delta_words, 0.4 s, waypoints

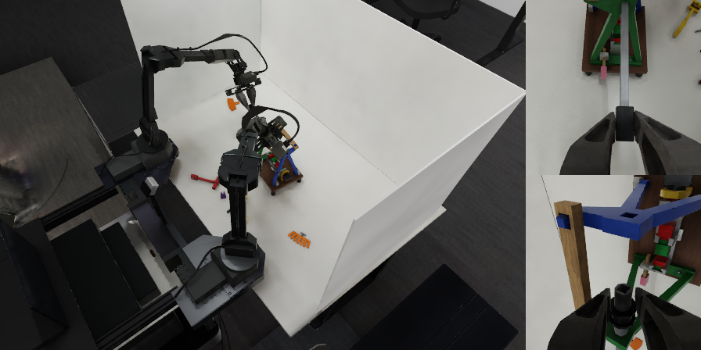R 48 1014 891, 37 83 41, -72 54 -43, 21. L -52 1013 1068, 33 76 -56, -86 0 -51, 15. Camera 1231, 0 81 58, 100 0 0

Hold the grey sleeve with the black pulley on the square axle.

R near 1 tipaway 0 close 1 L right 6 near 13 tipnear 1 ccw 1 close 15
